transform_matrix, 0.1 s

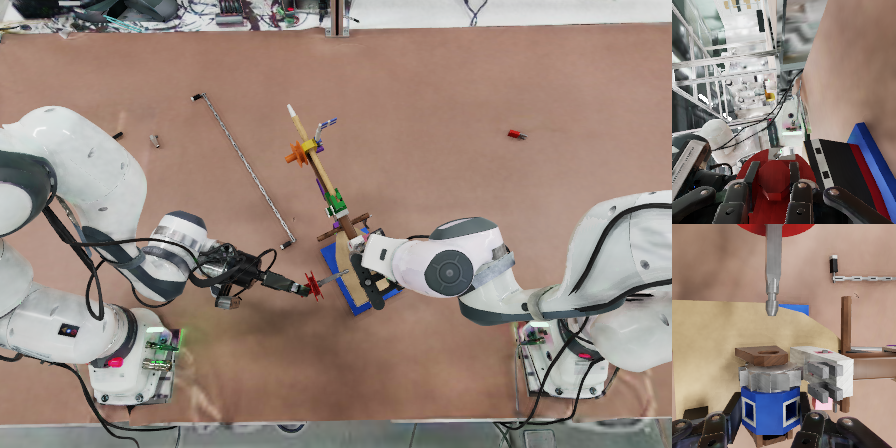R 160 -75 148, 33 21 -92, 82 43 39, 46. L 82 95 146, -33 -94 -11, 16 5 -98, 24. Camera -85 18 1042, 34 0 -94, -1 -100 -1
right matrix: -0.476 0.815 0.330 0.160 0.879 0.430 0.207 -0.075 0.027 0.388 -0.921 0.148; gripper: 0.046
left matrix: -0.928 0.165 -0.333 0.082 0.345 0.052 -0.937 0.095 -0.137 -0.985 -0.105 0.146; gripper: 0.024

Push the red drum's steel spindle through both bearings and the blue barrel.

right matrix: -0.460 0.826 0.324 0.160 0.887 0.415 0.200 -0.076 0.031 0.380 -0.924 0.144; gripper: 0.006
left matrix: -0.944 0.104 -0.314 0.087 0.321 0.057 -0.945 0.073 -0.081 -0.993 -0.087 0.141; gripper: 0.000
